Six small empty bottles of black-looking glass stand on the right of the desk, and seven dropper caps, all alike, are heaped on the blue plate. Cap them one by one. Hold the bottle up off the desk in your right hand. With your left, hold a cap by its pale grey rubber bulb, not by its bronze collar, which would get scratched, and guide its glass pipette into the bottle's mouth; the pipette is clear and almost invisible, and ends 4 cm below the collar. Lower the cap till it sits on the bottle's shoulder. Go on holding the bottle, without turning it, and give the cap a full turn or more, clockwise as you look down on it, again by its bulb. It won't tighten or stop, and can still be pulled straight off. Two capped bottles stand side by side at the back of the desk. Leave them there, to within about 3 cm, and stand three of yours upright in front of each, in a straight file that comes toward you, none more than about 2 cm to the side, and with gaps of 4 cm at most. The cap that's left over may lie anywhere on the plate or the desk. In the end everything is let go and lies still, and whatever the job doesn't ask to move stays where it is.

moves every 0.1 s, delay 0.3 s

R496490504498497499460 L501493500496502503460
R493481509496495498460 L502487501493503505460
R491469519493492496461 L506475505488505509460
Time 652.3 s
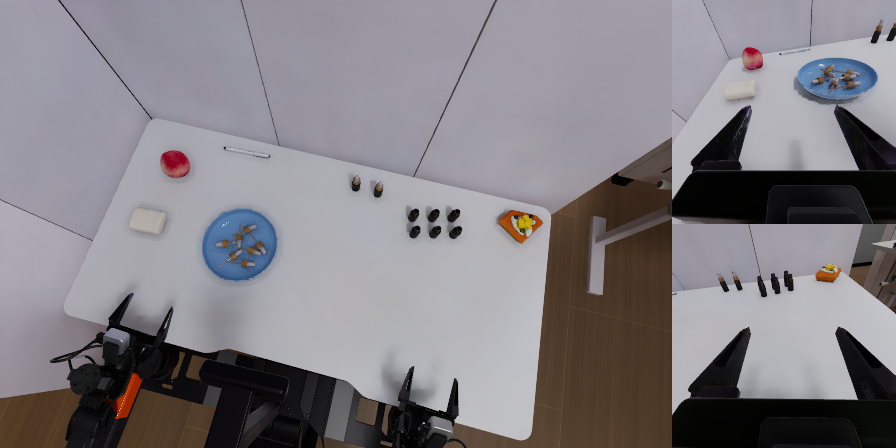C572 R555727237528506596595511472093 L395729276529514595594512469093

R491465526491491496480 L508470508485506512466
R493466535490490497492 L511469514483508513478
R498469540489491497500 L513471517483509514492
R501475547489489498500 L518475521484511515500
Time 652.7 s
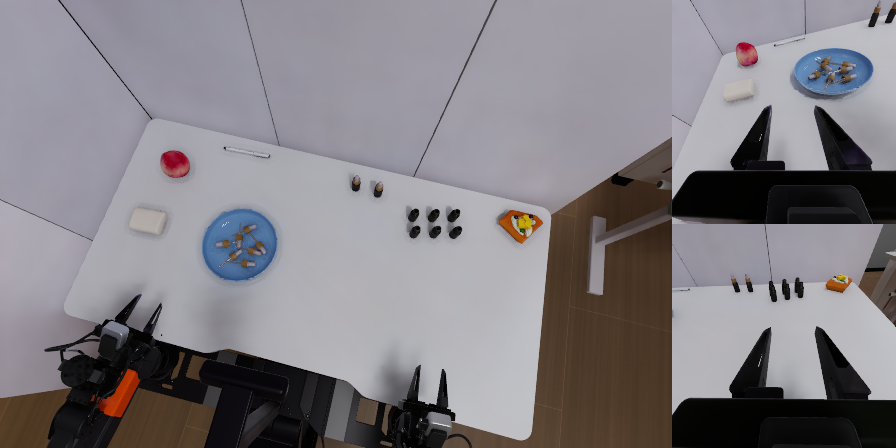C572 R551717241518508598598505482044 L397723277532528590591517462041

R506478551490489499500 L519477524484510515500
R521486554491494500500 L524483527484511516500
R520491557492492500500 L527487529485512516500
R525500558492492501500 L531494529485513517500
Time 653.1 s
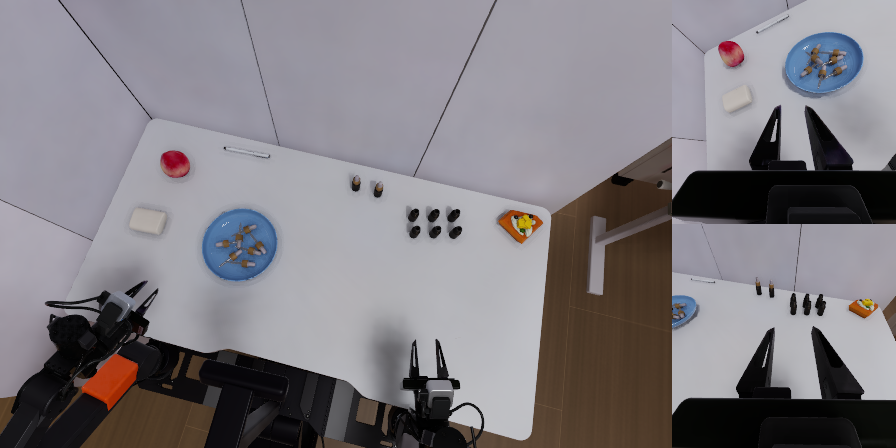C572 R547703256500516599600497500039 L402712283535554577580525446026

R526505559493490502500 L532499529485512517500
R533514558493491502500 L536506527486514518500
R537521558494491502500 L537511526486514518500
R540531555495491504500 L539518523486515519500
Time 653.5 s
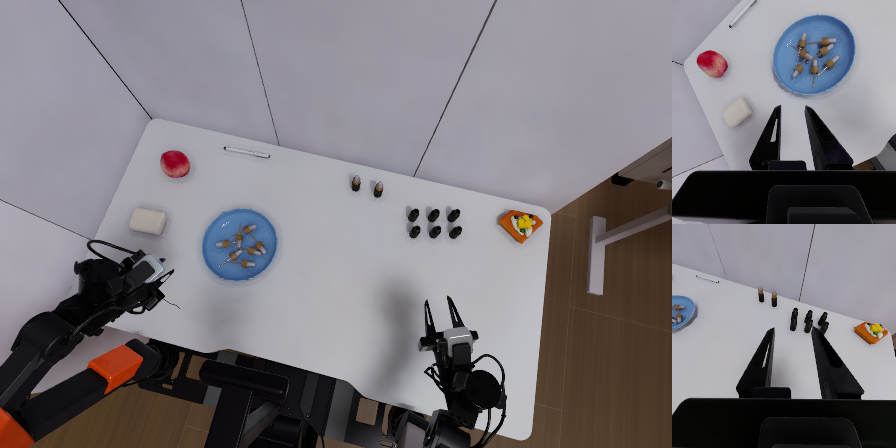C572 R551696273488521597599494513039 L411708292532573560566528430026

R542538552495492504500 L541523521487515519500
R544550547496492504500 L541531516487516519500
R544555543497492504500 L541535512487517520500
R543568536497493505500 L538542506486517521500
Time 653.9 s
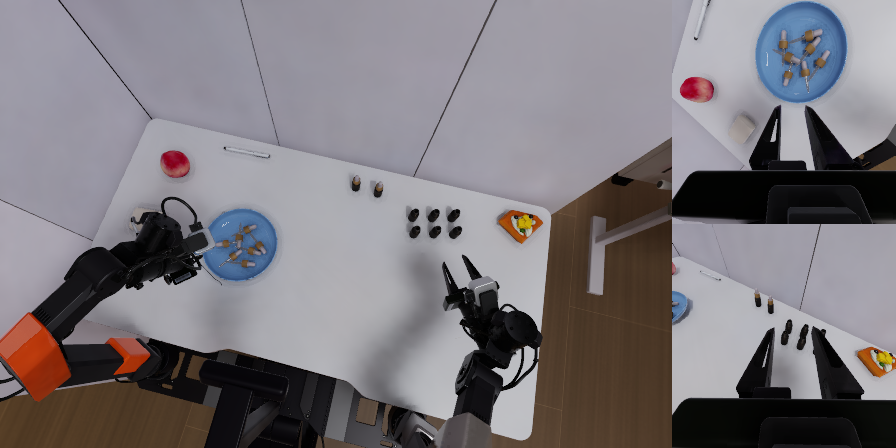C572 R563700296471523593595494531039 L427713302520591535539526412026

R540573531498494505500 L538547502486518521500
R531581522497495505500 L529550495487517520500
R523583516497496505500 L523551490487516520500
R512568508497498505500 L510533491491510514500
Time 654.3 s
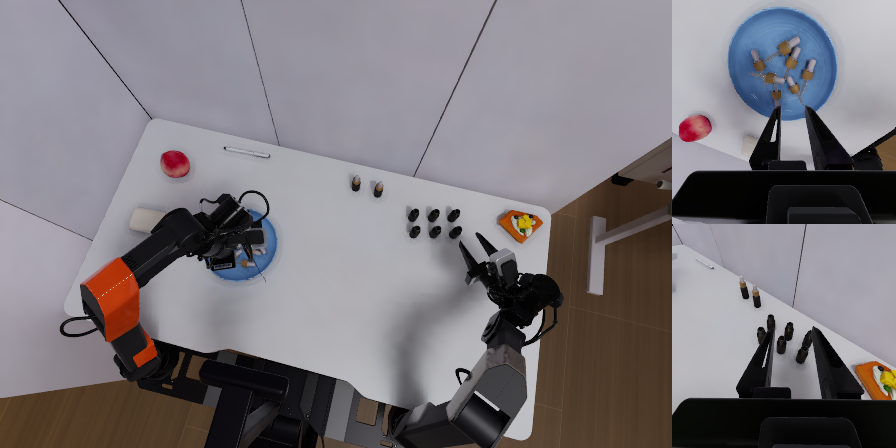C572 R577716311459521589590495543039 L442727305499599515510515402026

R504552503497499504500 L503517495496504506500
R500529500497500502500 L498503499
R500514499497500502500 L498498500
R500504499 L498499501
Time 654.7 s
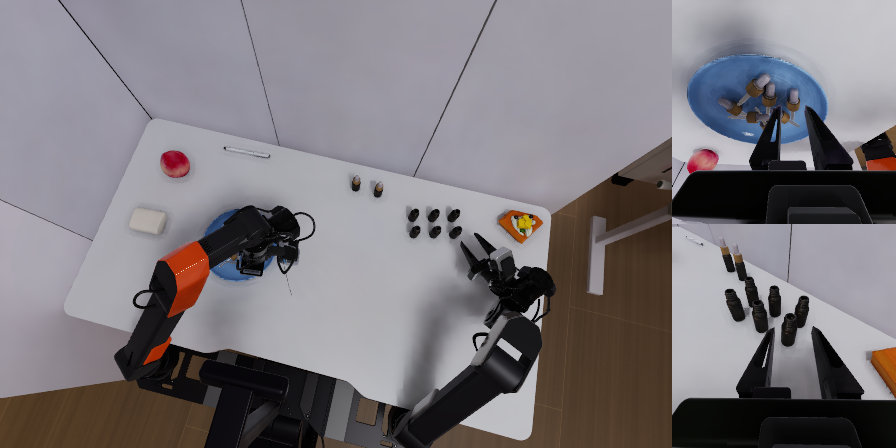C572 R584739316454520586588497548039 L449743302479598501491499400026

R500502500 L498499501
L498499501
L498499501
hold
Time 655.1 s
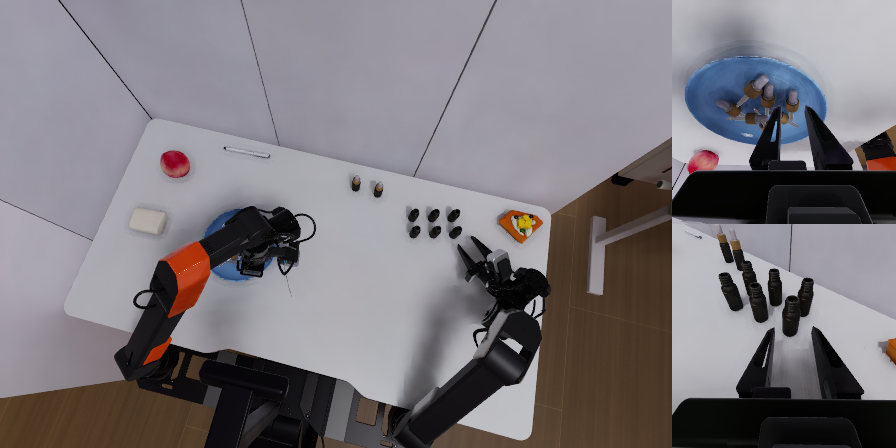C572 R584745316453521586588499548039 L449743302478598501490499401026

hold
hold
hold
R496504506 L496509499
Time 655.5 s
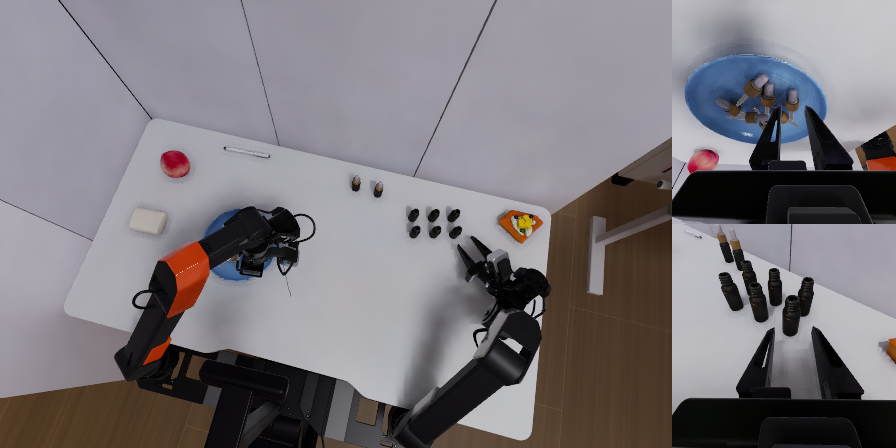C572 R584745316453521586588500548039 L449743302478598501490499401026

R493507511 L492518498500498500500
R489510516 L490522498
R487511518 L491522499
R490509515500499500493 L494516499
R492507510500499500493 L496509499
R496503505500500500464 L498504500500500500488
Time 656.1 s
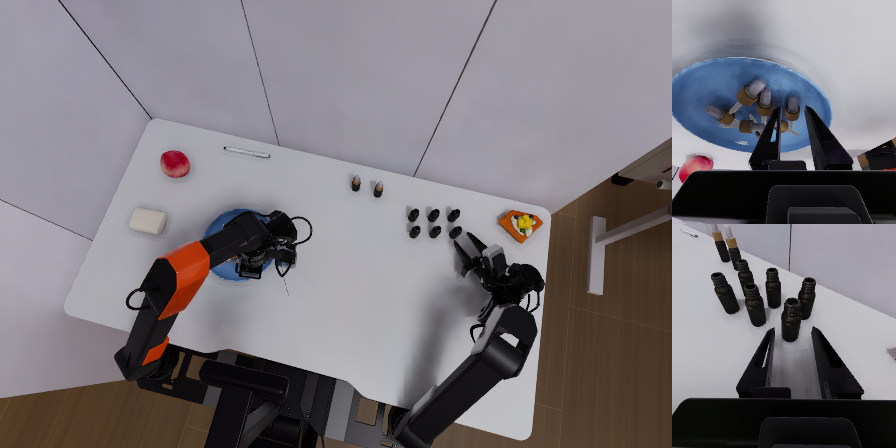C572 R583747319453521586588500548039 L447749301479598501491500400026

R498501502500500500467 L499504500500500500488
R499500501500500500479 L499503500500500500480
R499500501500500500479 L499502500500500500485
R501487499500500500479 L499501500500501500495
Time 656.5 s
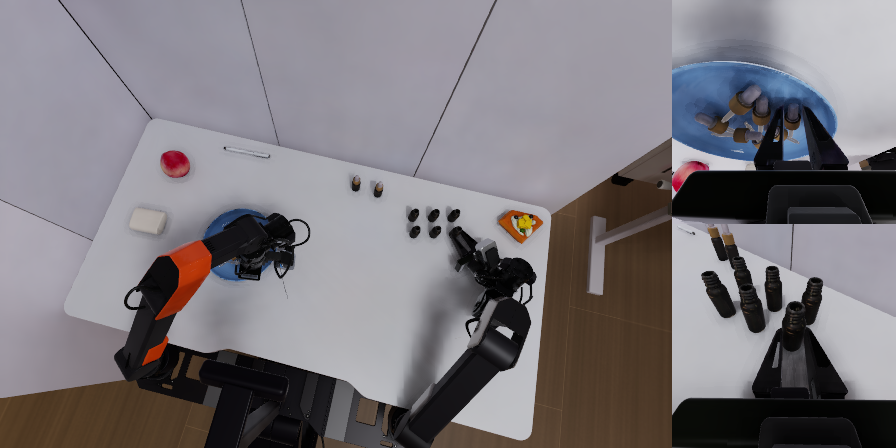C572 R580749324453521586588500548021 L446753301479598501492499400018

R503473498
R499453496 L503495501500499499500
R495438495503499498490 L506489501501499498496
R472443500503495497490 L518475502508496489496
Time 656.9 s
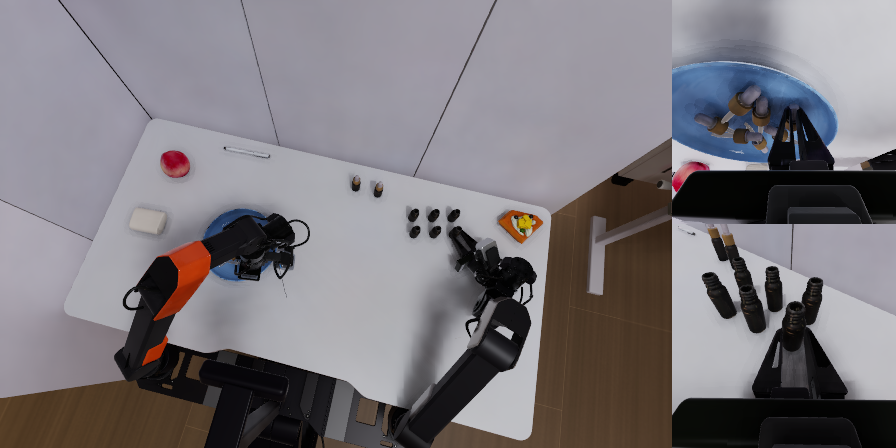C572 R580749324453522585588501548021 L446753301479598502491500400005

R451454506503493497490 L528464501514493480496
R429472509501490498490 L534453497517492471496
R420484508500488498490 L533451493516491467496
R416492502499488499490 L526453490514492467496
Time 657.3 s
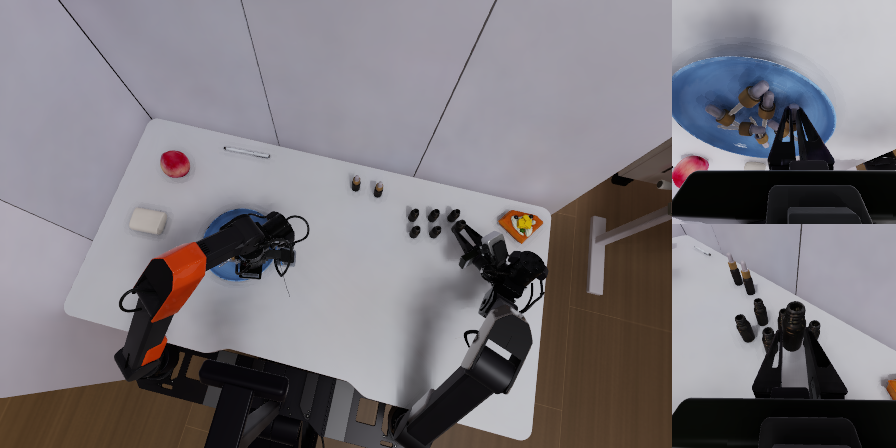C572 R574731323450522584586501551021 L449748303487599508497507400005

R416495498500489499490 L521455487512493468496
R416496492500488499490 L515456484509494469496
R415496488500488500490 L511457482508496470496
R417496482501488500490 L505458481507496470496
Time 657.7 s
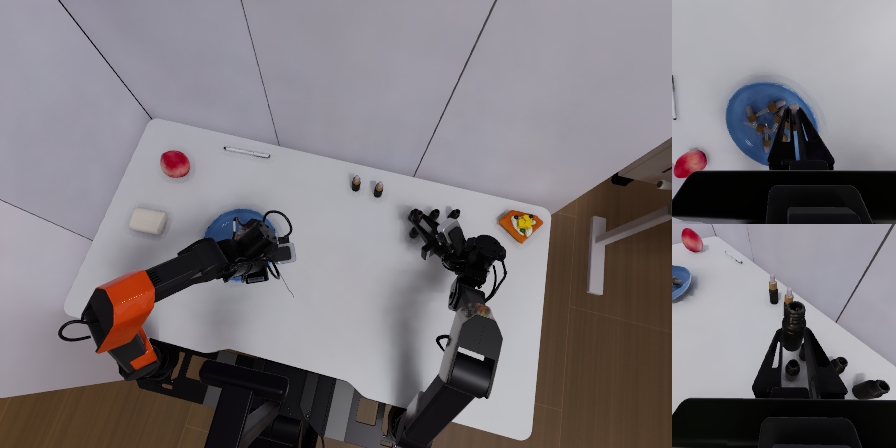C572 R546727326441524577579500561021 L462730302527591531519526405005

R418497477501488500490 L501460479505497470496
R421497471501489500490 L496462477504499471496
R422496467501488501490 L492464476503500471496
R424495460501488501490 L488467475502500472496
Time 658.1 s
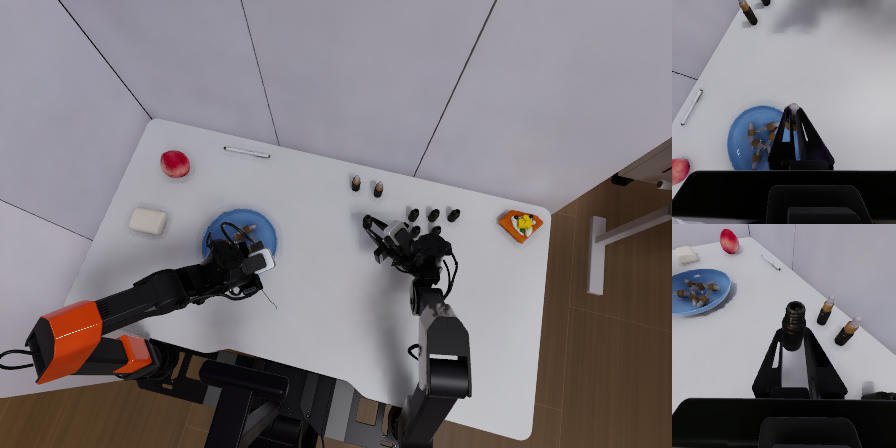C572 R516726322432525568571499571021 L466713296559568544539524411005

R427494457501489501490 L485470475502501473496
R430493451501488502490 L485479478501502478496
R433492447502488502490 L486487482501502483496
R439493446501489502490 L492496489500502491496
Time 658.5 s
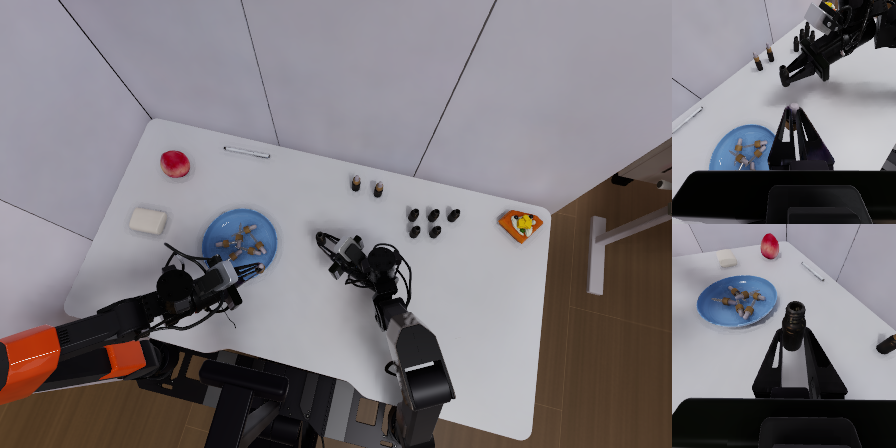C572 R488726310423525559561499579021 L463698289579538548548509413005

R443492445501490503490 L496502493500502497496
R460492460501493502490 L500501497
R473493472500494501490 L501500498
R488495488 L501499498
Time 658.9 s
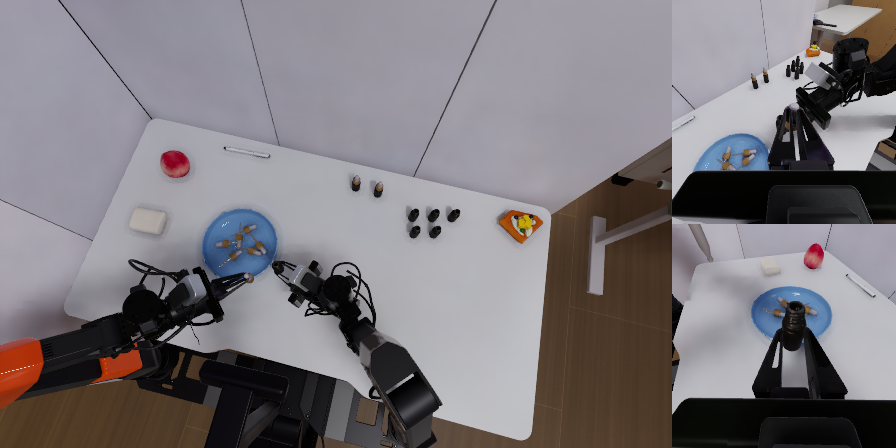C572 R464724292416522550551499586021 L458693283586521547548501412005

R495496495 L501499498
R499497499 L501499498
R500498500 L501499498
R500498500
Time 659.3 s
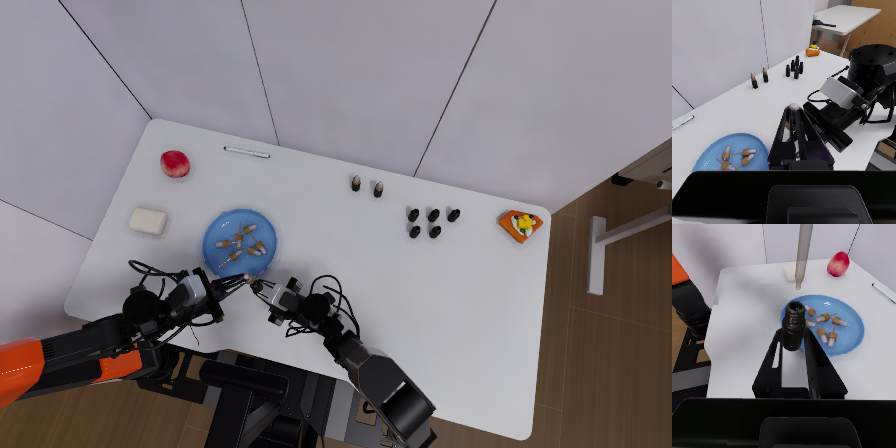C572 R455722283413521545546500589021 L458694283586521547548501412005

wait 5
L498504501
L497508502
L497512503
L498513503
L499510502
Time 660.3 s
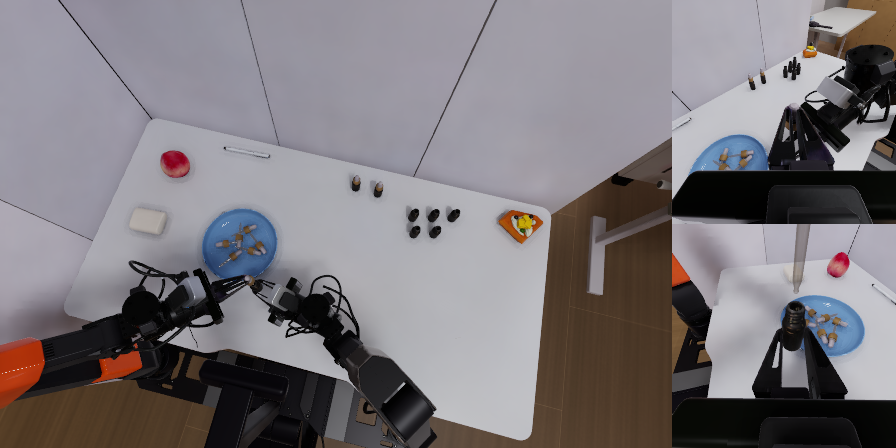C572 R455722283413521545546500589021 L458694282587520545546500411005

L500507502
L500503502
L499503502
L499503502
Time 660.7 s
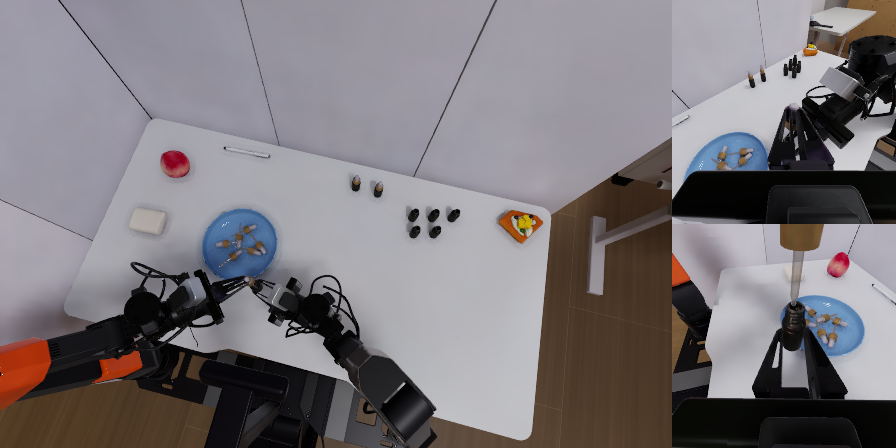C572 R455722283413521545546500589021 L458697282587520546546500411005

L499502502
L500502501
hold
hold
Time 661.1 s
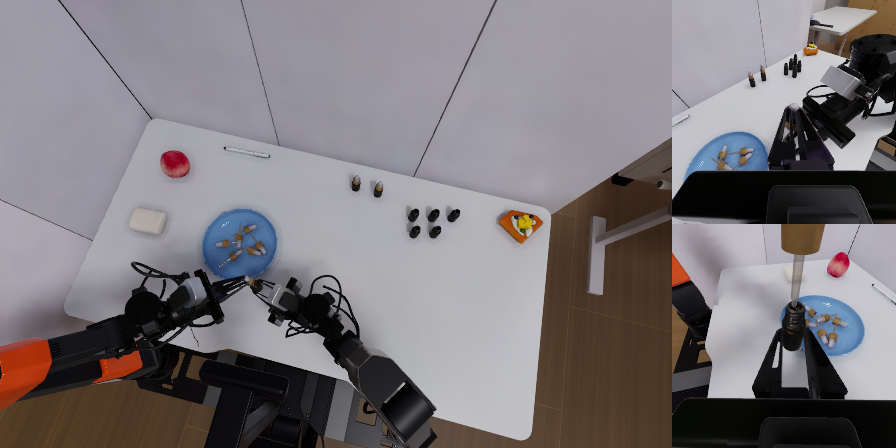C572 R455722283413521545546500589021 L457697283587520546547500412005

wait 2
L498500501500500498496
L496500502499500496496
L496504502499499497496
L498508501
L499517500
L500525500
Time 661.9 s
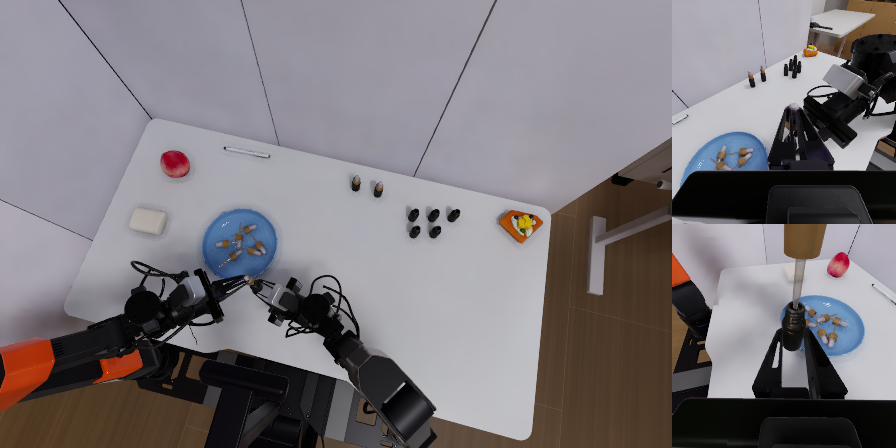C572 R455722283413521545546500589021 L457698283587519546546499411005

L500527500
L500523499
L500517500
L500514500
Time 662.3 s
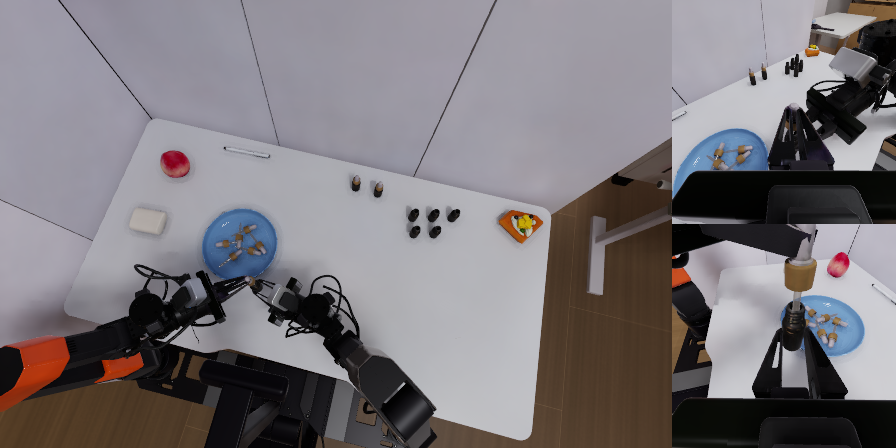C572 R455722283413521545546500589021 L456703284587517547547499412005

L500510500
L500505500
L500502500500500500531
L500501500500500500531
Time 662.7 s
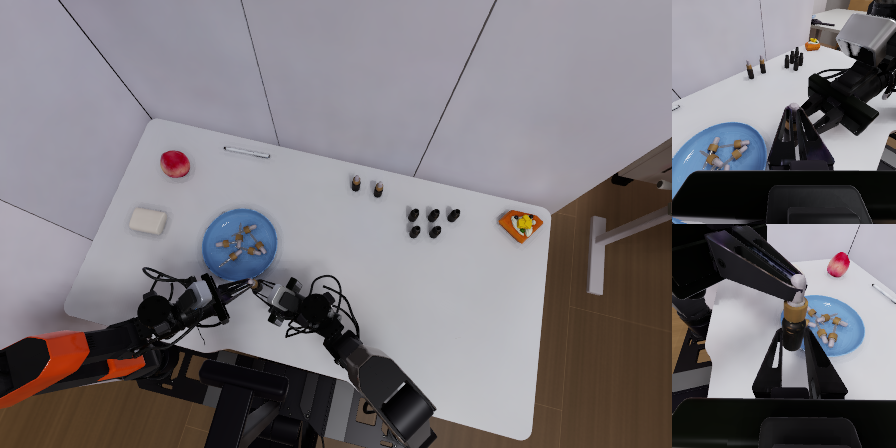C572 R455722283413521545546500589021 L457710283587517546547499412005

R500502500 L496502498486498500521
R500505500 L493503496473495499500
R500509500 L493496496463489498500
R500514500 L494495497456485498500
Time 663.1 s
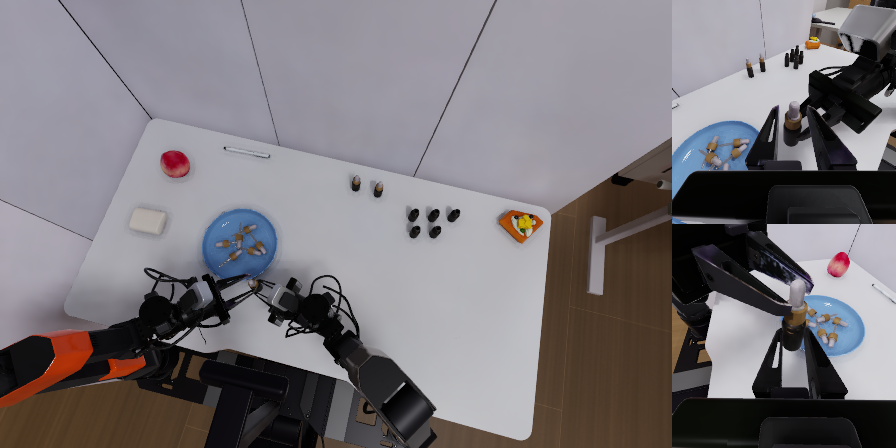C572 R455722283413521545546500589021 L456713283586521546548495412032

R500516500 L497495497455481499500
R501517500 L499496498456478500500
R501516500 L502498499458474502500
R501516500 L504500500459472504500
